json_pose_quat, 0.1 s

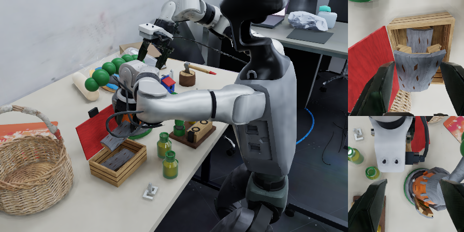R 314 23 261, 18 58 -79, 98 -14 11, 57. L 318 144 120, 16 9 -98, -98 16 -15, 49. Camera -125 688 609, 39 -74 -55, -88 -47 1
{"right": {"position": [0.314, 0.023, 0.261], "rotation": [0.167, -0.704, -0.634, -0.275], "gripper": 0.057}, "left": {"position": [0.318, 0.144, 0.120], "rotation": [0.093, -0.646, 0.757, -0.019], "gripper": 0.049}}

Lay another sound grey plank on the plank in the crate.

{"right": {"position": [0.315, 0.023, 0.261], "rotation": [0.166, -0.703, -0.634, -0.276], "gripper": 0.058}, "left": {"position": [0.321, 0.159, 0.121], "rotation": [0.119, -0.647, 0.753, 0.037], "gripper": 0.007}}
